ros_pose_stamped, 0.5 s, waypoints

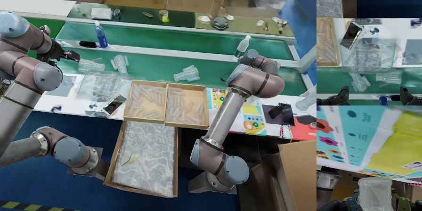R 499 -602 55, -95 -12 -29, 17 -97 -17, 54. L 370 439 421, 46 -1 -89, 1 100 -1, 87. Camera -171 -30 1003, 51 3 -86, 11 -99 2
right_pose: {position: {x: 0.4994, y: -0.6023, z: 0.0552}, orientation: {x: -0.795, y: -0.120, z: 0.595, w: 0.016}}
right_gripper: {position: 0.0539}
left_pose: {position: {x: 0.3699, y: 0.4388, z: 0.4205}, orientation: {x: 0.006, y: 0.972, z: -0.005, w: 0.235}}
left_gripper: {position: 0.0874}

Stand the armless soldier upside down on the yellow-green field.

right_pose: {position: {x: 0.5101, y: -0.6281, z: 0.0475}, orientation: {x: -0.808, y: -0.102, z: 0.578, w: -0.051}}
right_gripper: {position: 0.0144}
